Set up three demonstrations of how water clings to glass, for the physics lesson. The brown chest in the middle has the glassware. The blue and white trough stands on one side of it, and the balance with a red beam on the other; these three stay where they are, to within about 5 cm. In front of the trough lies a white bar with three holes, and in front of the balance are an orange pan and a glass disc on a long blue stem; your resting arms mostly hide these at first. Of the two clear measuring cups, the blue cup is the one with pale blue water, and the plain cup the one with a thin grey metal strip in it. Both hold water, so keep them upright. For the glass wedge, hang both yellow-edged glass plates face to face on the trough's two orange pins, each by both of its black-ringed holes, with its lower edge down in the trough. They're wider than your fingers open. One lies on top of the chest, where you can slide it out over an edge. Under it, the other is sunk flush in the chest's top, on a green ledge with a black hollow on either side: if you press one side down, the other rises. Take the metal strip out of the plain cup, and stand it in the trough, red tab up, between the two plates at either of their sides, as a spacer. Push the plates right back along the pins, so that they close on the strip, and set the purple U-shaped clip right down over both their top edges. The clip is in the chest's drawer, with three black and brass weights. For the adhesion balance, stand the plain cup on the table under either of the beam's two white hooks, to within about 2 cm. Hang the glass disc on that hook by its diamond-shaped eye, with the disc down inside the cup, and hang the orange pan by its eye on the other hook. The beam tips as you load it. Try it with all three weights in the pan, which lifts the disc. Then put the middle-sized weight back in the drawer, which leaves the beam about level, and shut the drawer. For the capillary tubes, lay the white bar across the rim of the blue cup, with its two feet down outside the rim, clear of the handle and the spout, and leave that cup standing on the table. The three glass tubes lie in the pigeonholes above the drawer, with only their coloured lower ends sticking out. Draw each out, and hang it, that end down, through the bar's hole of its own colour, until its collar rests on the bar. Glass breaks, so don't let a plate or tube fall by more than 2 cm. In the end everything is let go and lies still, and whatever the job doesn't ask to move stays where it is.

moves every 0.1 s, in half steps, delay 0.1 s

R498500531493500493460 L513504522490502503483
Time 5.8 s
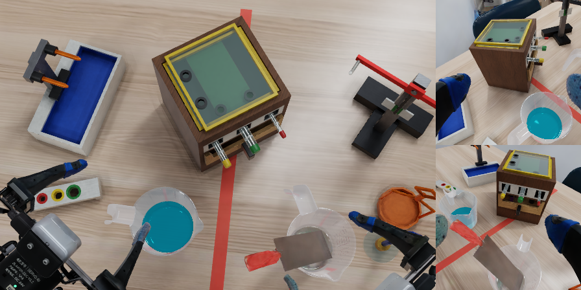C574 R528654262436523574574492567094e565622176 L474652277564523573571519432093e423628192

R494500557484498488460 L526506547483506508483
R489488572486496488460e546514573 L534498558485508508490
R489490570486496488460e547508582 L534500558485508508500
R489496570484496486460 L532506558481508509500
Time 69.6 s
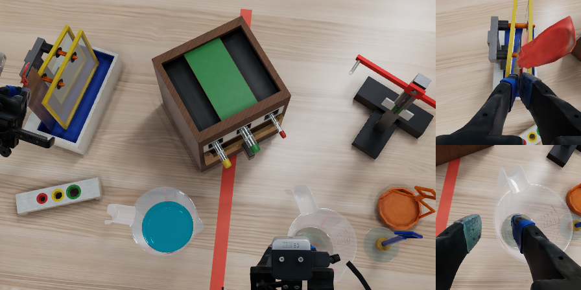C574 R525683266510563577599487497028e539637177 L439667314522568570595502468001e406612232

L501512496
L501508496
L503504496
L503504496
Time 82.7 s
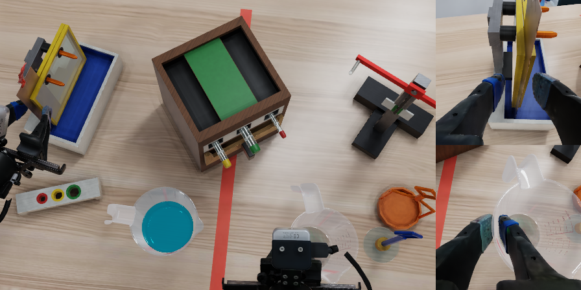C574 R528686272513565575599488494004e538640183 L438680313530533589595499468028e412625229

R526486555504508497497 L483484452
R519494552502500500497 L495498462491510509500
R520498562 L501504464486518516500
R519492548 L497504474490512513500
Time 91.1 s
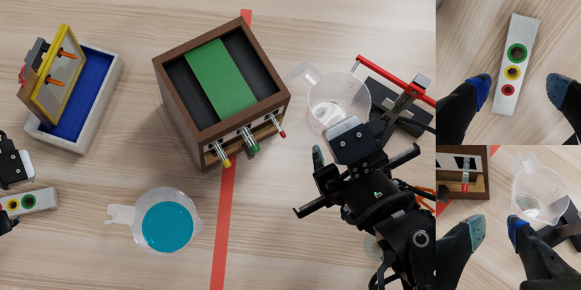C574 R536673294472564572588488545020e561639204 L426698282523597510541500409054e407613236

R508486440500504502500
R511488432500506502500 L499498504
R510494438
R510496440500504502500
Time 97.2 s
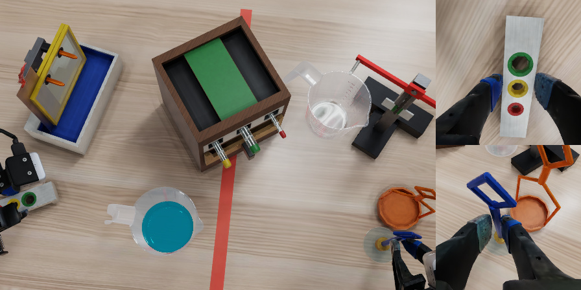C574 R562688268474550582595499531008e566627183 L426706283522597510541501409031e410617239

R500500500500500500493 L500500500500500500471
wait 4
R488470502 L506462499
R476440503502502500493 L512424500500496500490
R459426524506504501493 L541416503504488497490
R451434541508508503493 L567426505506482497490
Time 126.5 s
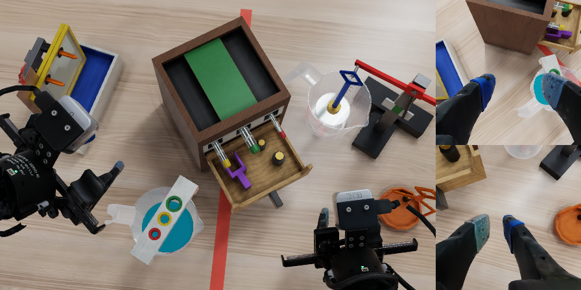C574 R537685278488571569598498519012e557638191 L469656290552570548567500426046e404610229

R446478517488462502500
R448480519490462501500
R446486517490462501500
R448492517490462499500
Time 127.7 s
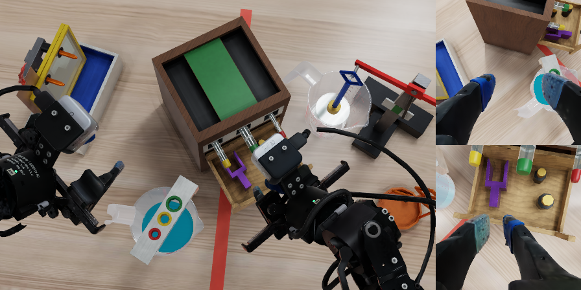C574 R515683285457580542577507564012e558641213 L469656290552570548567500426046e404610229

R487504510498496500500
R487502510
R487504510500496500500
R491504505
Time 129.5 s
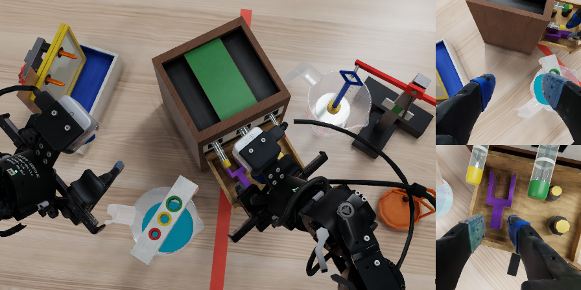C574 R510689288456581539574508567021e554642217 L469656290552570548567500426046e404610229

R498512502
R500512502
R500506500
hold
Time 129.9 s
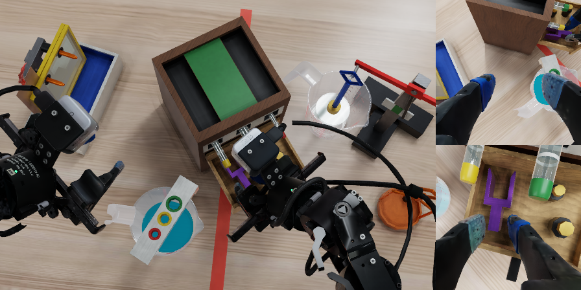C574 R510691288456581539574508567021e553642218 L469656290552570548567500426046e404610229

hold
hold
R500500500500500500479
R500500500500500500479
R500500500500500500491
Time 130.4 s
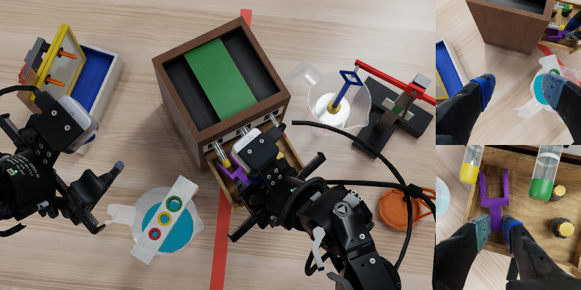C574 R510690288456581539574508567010e553642218 L469656290552570548567500426046e404610229

R500502500500500500492
R500502500500500500492
hold
hold
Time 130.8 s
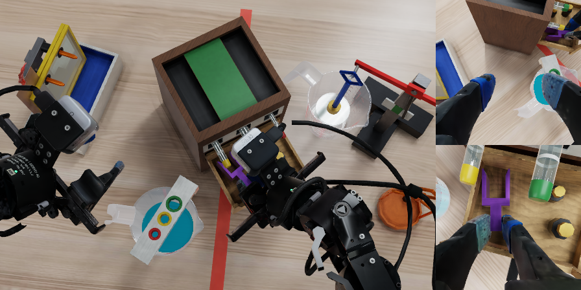C574 R510690288455580539574508567010e554642217 L469656290552570548567500426046e405611228

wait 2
R513484488 L504500503515494506500
R525466476 L511500507528490512500
R534446471497504504492 L522500497528490510500
R536438471491508507492 L520500497526490511500
R526450480493508507492 L514502496517494508500
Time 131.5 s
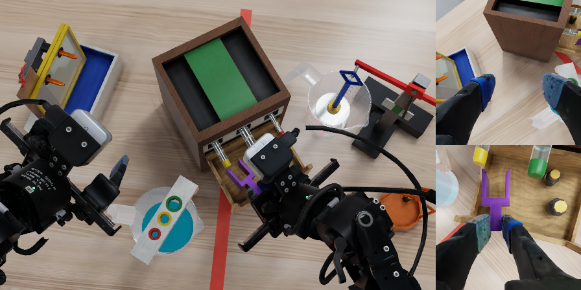C574 R515681282454581536575514565010e558640214 L471656293540561568572524435046e406615228

R513444490489512512492 L516504496517494508500
R505432493480516517492 L512502502526490511500
R504444501487512512492 L516504496515494504500
R498444516488512514492 L513506494517492506500
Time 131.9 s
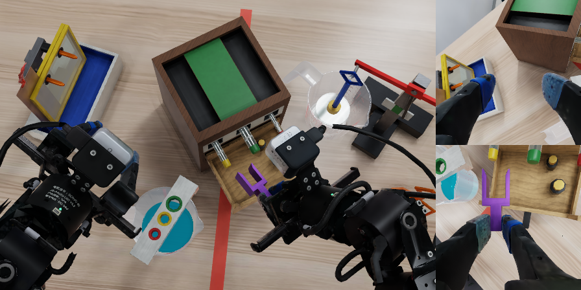C574 R516672280449581529578529556010e559639216 L473655294532552579574538445046e410622228

R490438519478516517492 L510502503528488512500
R479428537480520519492 L518508498526488513500
R467434539479518521492e503478566 L514508500526488513500e545558474
R477460525486510514492e518474544 L510508499515492508500e534544469
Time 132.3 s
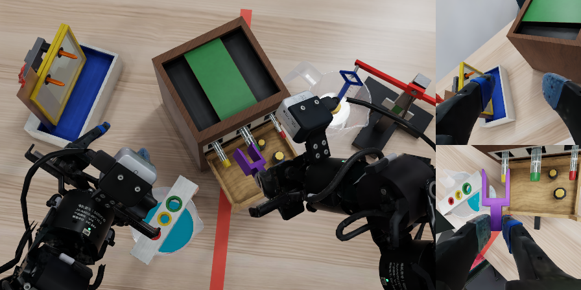C574 R510659286441577524578547542010e558637224 L476655295522537590573555460046e415629226

R477472527487510510492 L506512497513490506500
R462472529478516513492 L507502505526488511500
R461470523485512512492 L510510499515492508500
R455476522485510512492e491484538 L508512499513492508500e539532462
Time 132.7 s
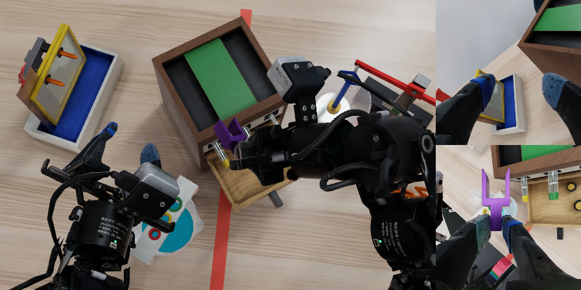C574 R505654291438575521577555531010e557635233 L477655295515526595572563471046e422636221

R447482525480514515492e483482543 L508504503524490511500e550536455
R457484526485512512492 L508510499515490508500
R449490523483512512492 L504508501517490510500
R445496524482514513492 L504502503521490509500
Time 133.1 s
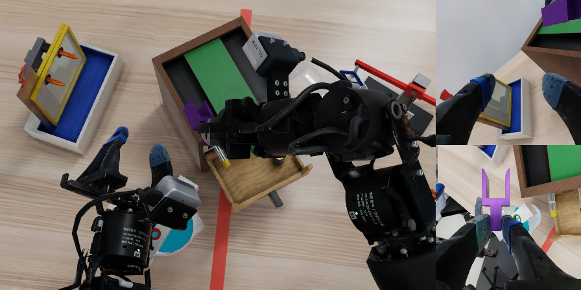C574 R494652296432572517574566514010e551633240 L478654296506510599568573489046e431642215

R444496522485512512492 L510508501517492508500e550520465
R471498512491508507492 L506506501509496505500e543516460
R477502509493506507492 L498510500
R475502511491508507492 L494504501
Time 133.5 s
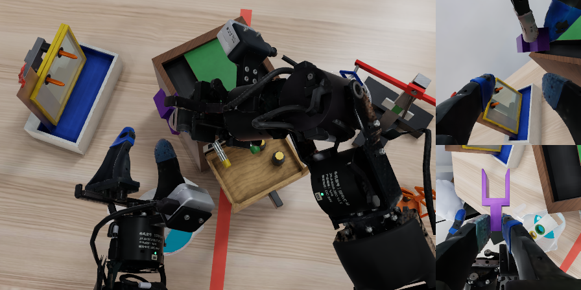C574 R487653298430569515571571505010e545633243 L479655297503504600566575495046e436644211

R473500512491508507492
R479500511495506507492 Le519502475
R483500508495506505492 Le524504469
R485500506495504505492 L498504498
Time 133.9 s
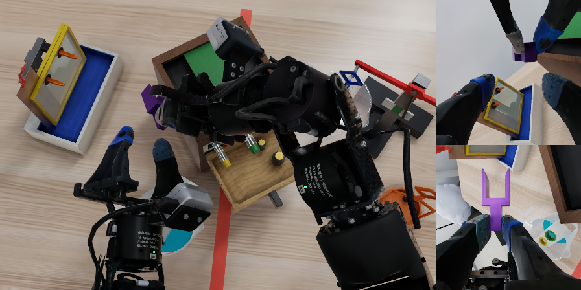C574 R483654300428568515569573500010e542633244 L480655296503504600566575495046e438644209

R487498508497504504492
R487498508497504504492
R485498508495504505492 Le523502475
R491496507497504504492 Le527502472
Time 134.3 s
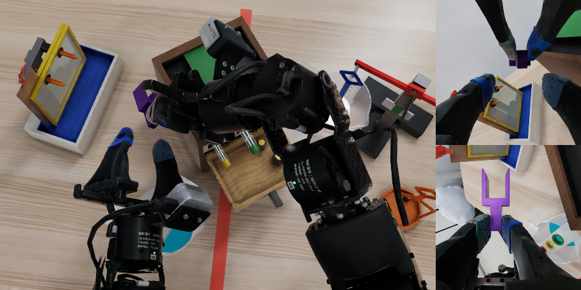C574 R480655301427567514567574497010e540633245 L480655297503504600566575495046e440645207

R499494504 L498504498
R501494504
R500496502
R500494502
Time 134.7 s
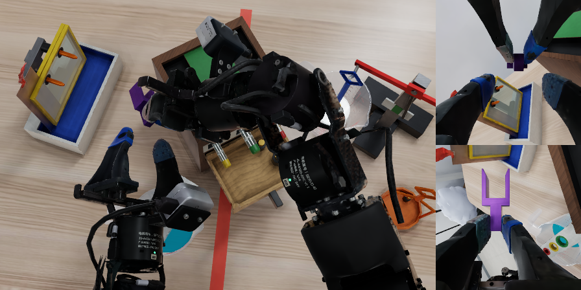C574 R480655301427567514567574496010e539633245 L479655297503504600566575495046e441645206

R500494502
hold
hold
hold
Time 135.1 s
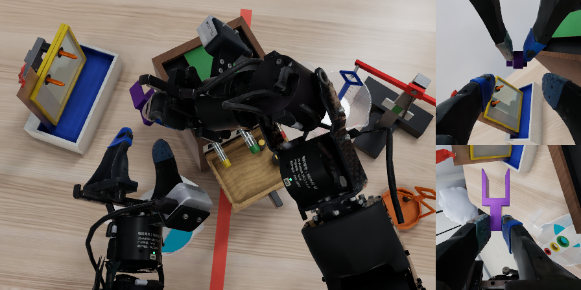C574 R480654301427566515566575495010e539633245 L479655296503504600566575495046e442645206

hold
L500500514502502500492
L500500528504504499492
L498498533504504499495
L498498529502504502500
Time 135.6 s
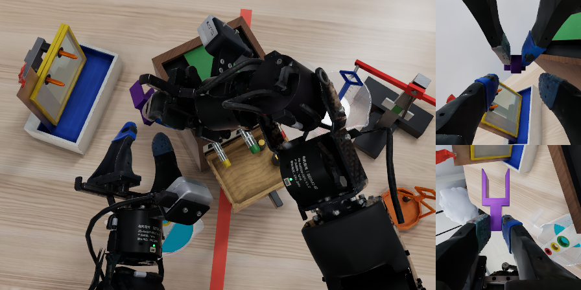C574 R480654301427566515566575495010e539633245 L480656300505503600567574495039e442645207

L499500522e515504506
L498500514e518504498
L498500512502500500500
L498502514
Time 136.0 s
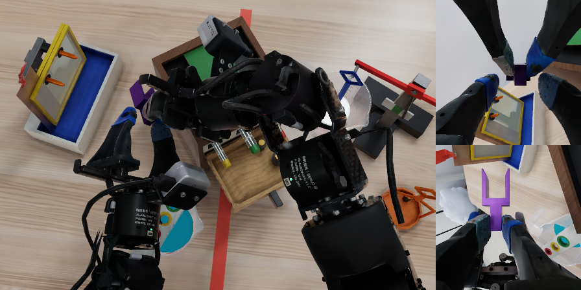C574 R480654301427566515566575495010e539633245 L480656303507502600565575494039e444646209

L498502516502502500500
L498498518
L498498514
L499496508
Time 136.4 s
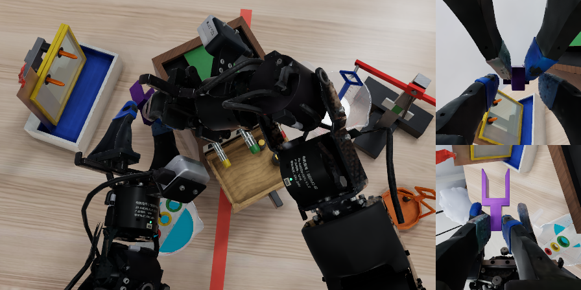C574 R480654301427566515566575495010e539633245 L480656306508501600566575494039e444646211

L501498504
hold
hold
hold
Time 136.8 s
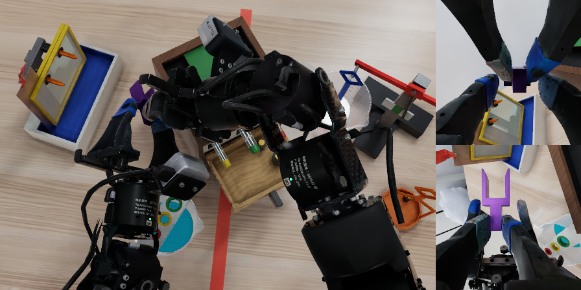C574 R480654301427566515566575495010e539633245 L479656306508501600566575494039e444646211

hold
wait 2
L501500504500502500494
L501500508500502500494
L499500508
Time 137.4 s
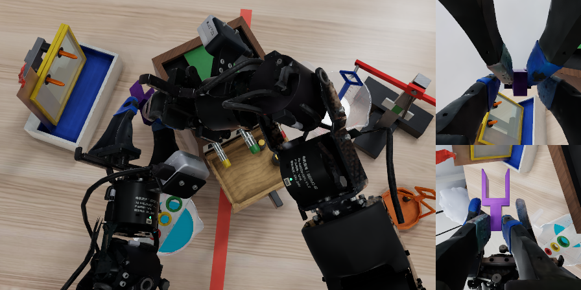C574 R480654301427566515566575495010e539633245 L480656307509501600566575494034e444647212

L499500504
hold
hold
hold
L498500500500500500467
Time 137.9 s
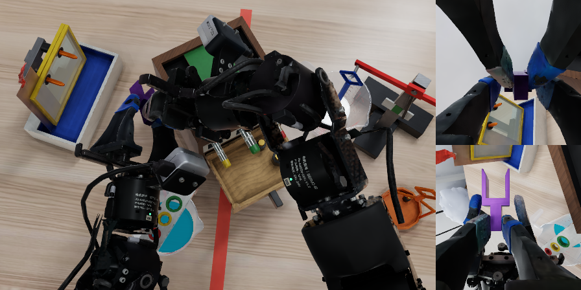C574 R480654301427566515566575495010e539633245 L480656308509501600566575494033e444647212

L498500500500500500467
L498500500500500500475
L500500500500500500475
L500500500500500500475
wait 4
R500500500500500500514
R500500500500500500505
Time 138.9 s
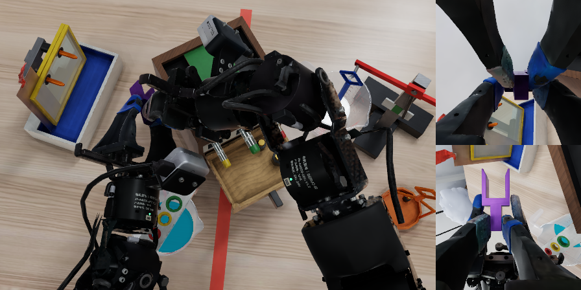C574 R480654301427566515566575495010e539633245 L480656308509501600566575493026e444647212

hold
hold
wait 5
R504496499 L500500500500500500504
R508494499
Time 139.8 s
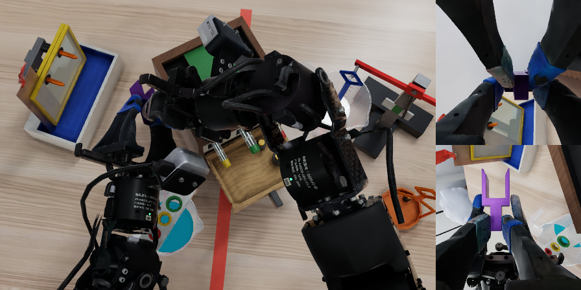C574 R480654301427566515566575495010e540633245 L480656308509501600566575493027e444647212

R512488496
R514484496
R516482496 L496506501
R516484496 L490508501
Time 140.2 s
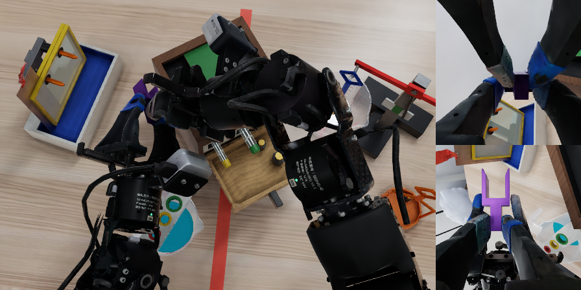C574 R482652301427566515566575495010e541633245 L481654308511499599566575494026e444647212

R516484496 L490508501
R512486498 L508492497e509502493
R512486498 L510492497e511502492
R512488498 L504496499
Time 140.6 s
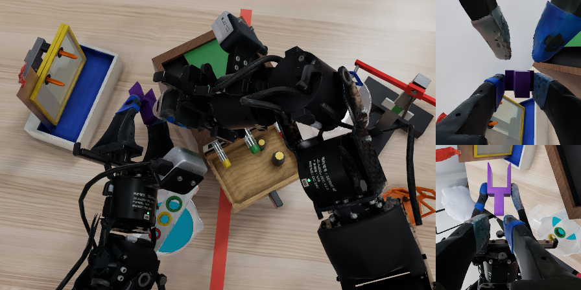C574 R485649300426566515566575495013e543632244 L479657308508502600565575493025e444647212

R508492499 L502496500
R502496500
hold
hold
